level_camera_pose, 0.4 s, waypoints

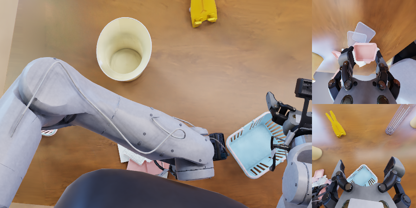R 321 826 170, 12 58 80, 99 1 -16, 121. L 47 999 37, -11 99 1, 12 2 -99, 61. Camera 1055, 0 98 18, 100 0 0
R580706293512558580599501484121 L512750259489599501512502401061

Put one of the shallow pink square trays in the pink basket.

L512741259489599501512503401040
